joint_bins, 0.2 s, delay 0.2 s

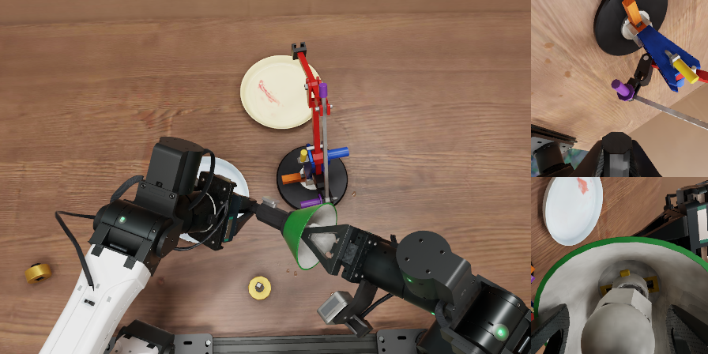R joints 48 39 40 -29 -8 -111, 163 -32 265, 49 74 -46, -2 54 84, 60. L joints -22 64 55 -49 29 -95, 227 73 217, 25 -62 -74, 84 -25 49, 15. Camera 36 40 917, 32 1 -95, -2 -100 -1

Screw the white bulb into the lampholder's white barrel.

128 124 126 128 128 129 163 130 129 128 127 132 131 0
